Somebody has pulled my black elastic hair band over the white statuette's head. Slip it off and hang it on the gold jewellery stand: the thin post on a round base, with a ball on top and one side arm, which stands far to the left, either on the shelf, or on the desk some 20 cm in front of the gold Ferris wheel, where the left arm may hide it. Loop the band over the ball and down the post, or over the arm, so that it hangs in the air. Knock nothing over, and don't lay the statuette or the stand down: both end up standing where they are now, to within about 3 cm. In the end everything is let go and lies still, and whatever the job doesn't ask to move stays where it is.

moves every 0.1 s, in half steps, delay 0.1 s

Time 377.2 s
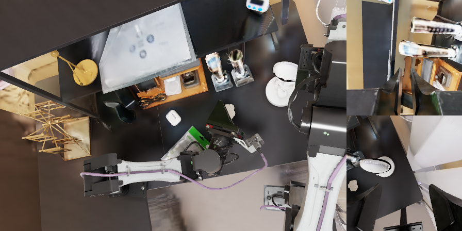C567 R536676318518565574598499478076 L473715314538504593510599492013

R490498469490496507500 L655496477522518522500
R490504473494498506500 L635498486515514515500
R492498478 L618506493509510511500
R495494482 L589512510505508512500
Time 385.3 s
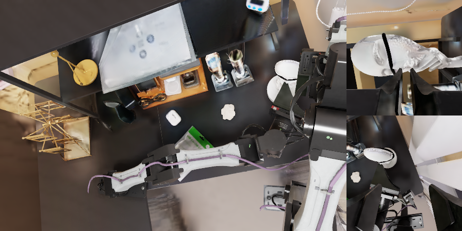C567 R535675313514569571598501480076 L516724326547503588491600501012

L513448483503500484500
L513454485503500484500
L511464487501500488500
L511470485501500488500
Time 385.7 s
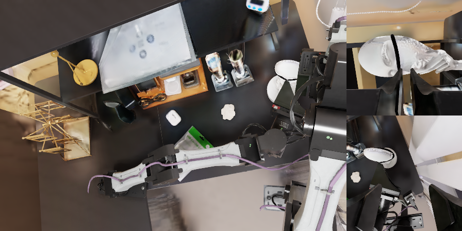C567 R535675313514569571598501480076 L517721326547502588493600502012

L509470485501500488500
L509466483503500486500
L509464483503500486500
L509462481503500486500
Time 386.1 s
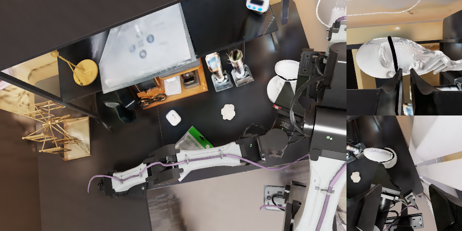C567 R535675313514569571598501480076 L517722326547503588492600502012

L507460481503500486500
L505462486501500488500
L503470488501500490500
L499480490501500492500
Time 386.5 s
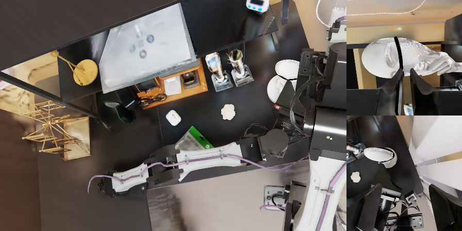C567 R535675313514569571598501480076 L518719326547500588495600502012

L497490492
L498494496
L498496498
hold
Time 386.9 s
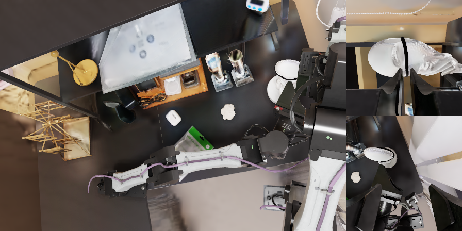C567 R535675313514569571598501480076 L518718325547499588497600503012

hold
hold
hold
L500502502
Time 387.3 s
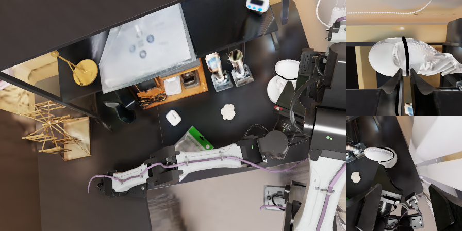C567 R535675313514569571598501480076 L518717325547498588498600503012

L500504506
L503504510
L505504512
L507504516
L507502518
L509504517
L511514515
L511522515498500506500
L509526515499500508500
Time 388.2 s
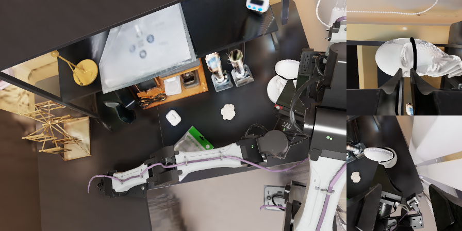C567 R535675313514569571598501480076 L519714325547496588501600503012

L509526513499500508500
L507526514499500508500
L507524514499500508500
L505522514499502508500
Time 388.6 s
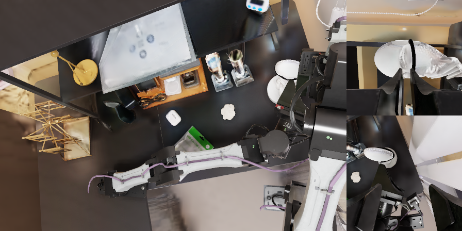C567 R535675313514569571598501480076 L519715325547497588501600503012

L503516512498502506500
L501506508
hold
hold
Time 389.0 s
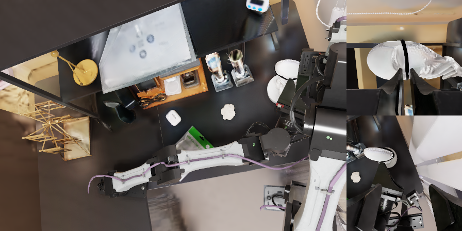C567 R535675313514569571598501480076 L519718327546499589498600503012

hold
L504500502
L504500504
L504500506
L505498508
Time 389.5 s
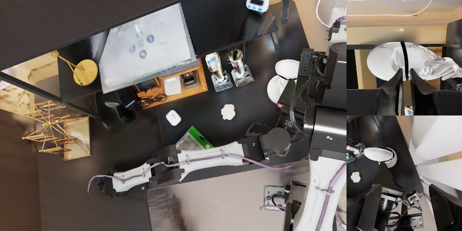C567 R535675313514569571598501480076 L520718326547499588497600503012

L505500508
L503502508
L500502506
L500504506
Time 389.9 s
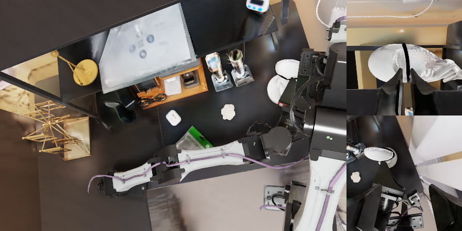C567 R535675313514569571598501480076 L521717327548499588498600503012

L498504506
L498504506
L498504504
L498504504
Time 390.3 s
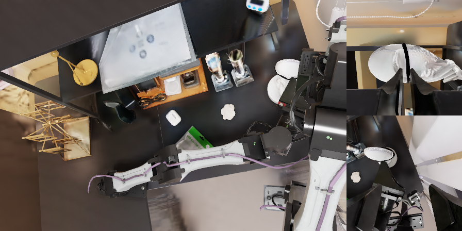C567 R535675313514569571598501480076 L521717327548499588498600503012

L498504504
L498502504
L498502502
L498504502
L498504502
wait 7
